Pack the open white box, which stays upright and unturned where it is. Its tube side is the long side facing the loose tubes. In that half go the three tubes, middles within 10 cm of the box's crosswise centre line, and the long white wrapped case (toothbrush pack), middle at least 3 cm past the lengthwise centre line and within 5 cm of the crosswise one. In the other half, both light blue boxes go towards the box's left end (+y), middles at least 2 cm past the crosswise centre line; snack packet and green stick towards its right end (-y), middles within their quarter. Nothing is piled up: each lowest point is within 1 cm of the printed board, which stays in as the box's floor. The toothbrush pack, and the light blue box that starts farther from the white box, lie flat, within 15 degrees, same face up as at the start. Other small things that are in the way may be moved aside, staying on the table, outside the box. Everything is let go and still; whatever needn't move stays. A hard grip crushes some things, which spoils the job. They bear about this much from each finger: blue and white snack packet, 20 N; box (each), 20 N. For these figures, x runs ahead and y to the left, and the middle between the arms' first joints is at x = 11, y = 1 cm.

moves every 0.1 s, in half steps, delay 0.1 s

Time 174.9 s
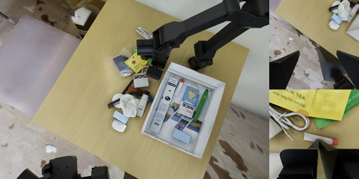C577 R525693325500600499539501592000 L458643221497597524599499517086

R511468529
R507434510
R502410499500500500529
R504406499502502499529
R500432500501486502517
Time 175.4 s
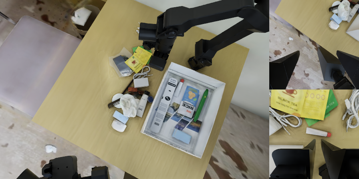C577 R527678330500600499539501592032 L458643221497597524599499517086

R502462499500470500500
R502486503502446499500
R501494504503428500500
R504500505503416500500
R502500503503410500500
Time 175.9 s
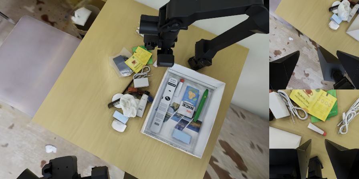C577 R528673331500600500499500600030 L458643221497597524599499517086

R502502503503408500500
R502500503504408499500
R504500505504412499500
R502500506503418500500
R502500503502438499500
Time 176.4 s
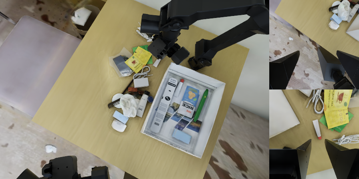C577 R528673331500600500429500570030 L458643221497597524599499517086

R501500502502454499500
R500500500500478500500
R500500500500494500500
hold
hold
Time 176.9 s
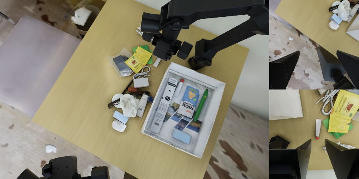C577 R529673332500600500412500548030 L458643221497597524599499517086

hold
hold
R496522505500504500500
R491544509498508501500
R495552506499506498500
R497546502
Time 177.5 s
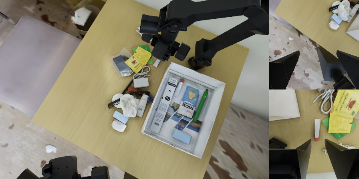C577 R528678333500600500414500551030 L458643221497597524599499517086

R500544500
R500542500
R500542500
R499540498
R500540500
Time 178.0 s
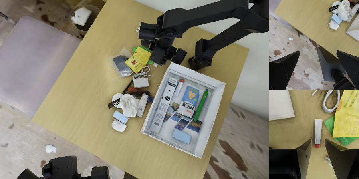C577 R528689333501600500414501551030 L458643221497597524599499517086

R500540500
R498524501500502500493
R500508500500502500493
R500500500500500500486
R500500500500500500487
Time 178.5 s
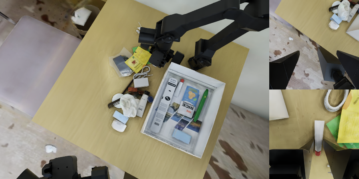C577 R528695333501600500415501552014 L458643221497597524599499517086

R500500500500500500492
R500500500500500500495
hold
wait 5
R500478500
R500456497
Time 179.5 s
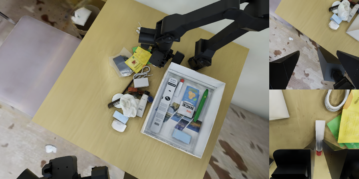C577 R527694333500600500415500552010 L458643221497597524599499517086

R500420497
R502396499500500503490
R503376500
R506370498500500500504
R511378475502498506500
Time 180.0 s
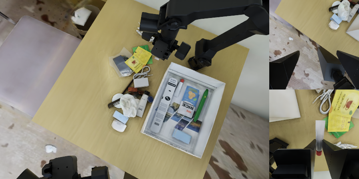C577 R528668333500600500415500552010 L458643221497597524599499517086

R520388449503498510500
R529428410503496515500
R536466385503494515500
R539490376502492513500
R539496376503492510500
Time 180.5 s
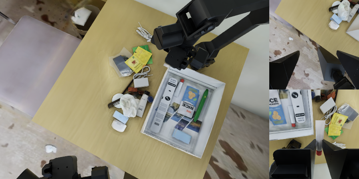C577 R535652311489599503413489547010 L458643221497597524599499517086

R538516379510492503500
R538536381514492499500
R531572406513494501500
R524598428506494505500
R516600454504496505500
